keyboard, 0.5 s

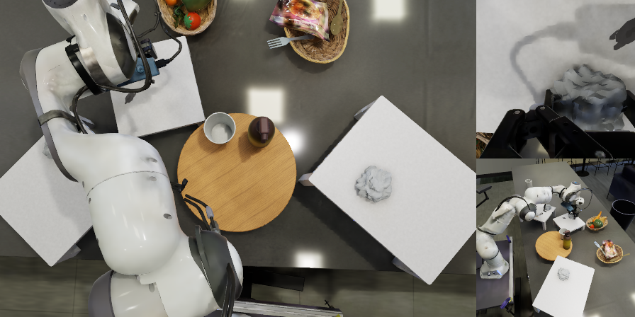R -274 816 302, 0 100 1, -95 0 -30, 75. Camera 899, -1 100 8, 100 1 0

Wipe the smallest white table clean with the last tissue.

> a17 f1 w3 x40
